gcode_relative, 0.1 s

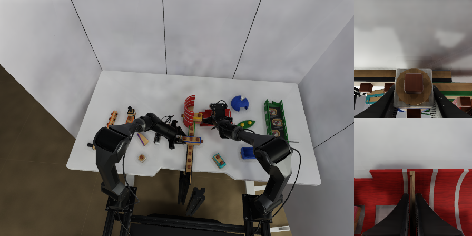R 418 -112 38, 70 8 -71, 12 -99 0, 5. L 272 44 40, -2 -70 -71, 100 -2 0, 31. Camera -149 49 993, 49 3 -87, 7 -100 1

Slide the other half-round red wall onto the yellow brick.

T1 G91 G1 X-0.2 Y-5.4 Z3.7 A0.0 B0.0 C0.0 S0.0
T2 G91 G1 X0.0 Y0.0 Z0.0 A0.0 B0.0 C0.0 S0.0
